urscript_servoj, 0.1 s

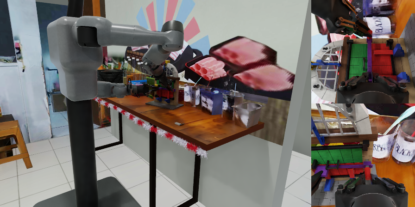R joints 26 52 -77 105 119 -9 53, 602 -41 128, 68 18 -71, 25 -97 0, 14. L joints 54 -61 11 -99 66 26 -4, 579 73 128, 96 -27 0, 1 1 -100, 10. Camera -308 -1114 399, 57 78 -25, 81 -58 1
servoj([0.4463, 0.9065, -1.3521, 1.8374, 2.0714, -0.1491, 0.9267]) # right
rq_move(214) # right
servoj([0.9420, -1.0732, 0.1920, -1.7343, 1.1573, 0.4580, -0.0785]) # left
rq_move(227) # left

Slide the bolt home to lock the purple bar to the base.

servoj([0.4460, 0.9119, -1.3492, 1.8264, 2.0696, -0.1459, 0.9224]) # right
rq_move(255) # right
rq_move(255) # left
